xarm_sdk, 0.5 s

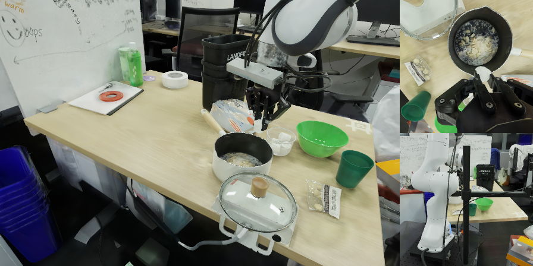R 583 30 140, 0 2 -100, 100 -2 0, 22. Camera 255 516 465, 65 -53 -54, -62 -79 4
arm.set_servo_cartesian([582.8, 30.0, 140.1, -179.9, -1.1, 88.8])
arm.set_gripper_position(213)

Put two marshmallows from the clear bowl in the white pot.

arm.set_servo_cartesian([586.3, 90.5, 128.9, -180.0, 0.1, 87.5])
arm.set_gripper_position(220)
